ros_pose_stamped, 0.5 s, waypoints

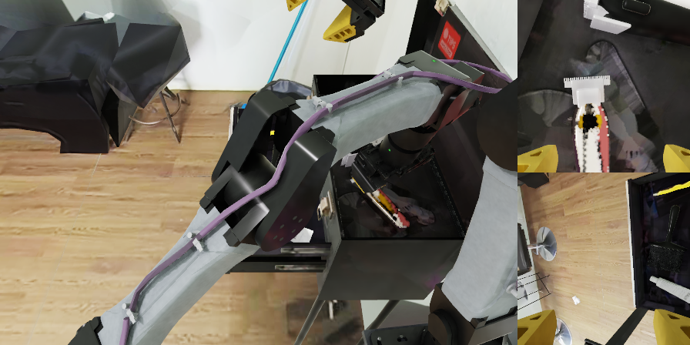R 393 -79 318, 33 51 -80, -16 -80 -58, 60. L 287 -219 73, 25 -8 -97, 38 -91 17, 64. Camera -79 45 563, 62 -6 -78, -10 -100 0
right_pose: {position: {x: 0.3934, y: -0.0786, z: 0.3179}, orientation: {x: -0.939, y: 0.128, z: -0.135, w: 0.290}}
right_gripper: {position: 0.0599}
left_pose: {position: {x: 0.2871, y: -0.2189, z: 0.0729}, orientation: {x: 0.971, y: 0.200, z: 0.113, w: 0.062}}
left_gripper: {position: 0.0637}

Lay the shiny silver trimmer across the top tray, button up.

right_pose: {position: {x: 0.3933, y: -0.0787, z: 0.3174}, orientation: {x: -0.939, y: 0.128, z: -0.134, w: 0.289}}
right_gripper: {position: 0.0590}
left_pose: {position: {x: 0.2785, y: -0.2135, z: 0.0675}, orientation: {x: 0.974, y: 0.200, z: 0.101, w: 0.041}}
left_gripper: {position: 0.0632}
